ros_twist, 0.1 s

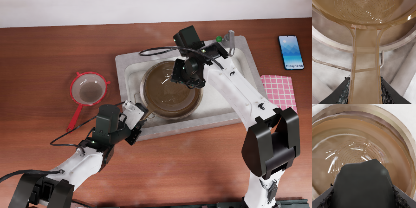R 419 -67 139, 28 11 -95, -22 -96 -18, 47. L 307 81 69, 54 -56 -62, -72 -70 1, 24. Camera 19 34 909, 38 -1 -93, -4 -100 -1

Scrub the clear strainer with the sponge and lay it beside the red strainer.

right_twist: {linear: {x: 0.016, y: 0.000, z: -0.071}, angular: {x: 0.00, y: 0.00, z: 0.00}}
right_gripper: {position: 0.006}
left_twist: {linear: {x: 0.000, y: 0.000, z: 0.000}, angular: {x: 0.00, y: 0.00, z: 0.00}}
left_gripper: {position: 0.000}
